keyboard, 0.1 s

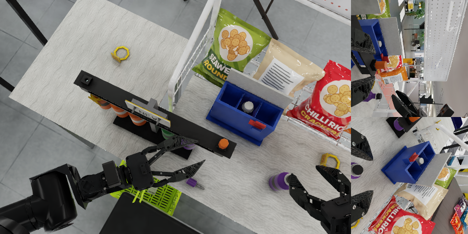R 302 766 78, -20 71 68, 96 -1 29, 61. L 53 756 122, 95 1 33, 33 1 -95, 46. Camera 975, 0 96 26, 100 0 0

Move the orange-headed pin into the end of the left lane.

L> d1 x1
